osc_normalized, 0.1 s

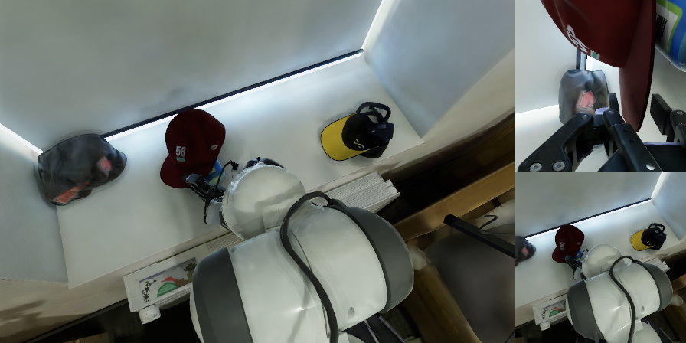R 606 -120 71, 91 23 -34, -34 0 -94, 36. Camera 224 -66 900, 30 -26 -92, -66 -75 0

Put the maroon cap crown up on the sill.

[0.000, 0.000, 0.000, 0.000, 0.000, 0.000, 0.18]
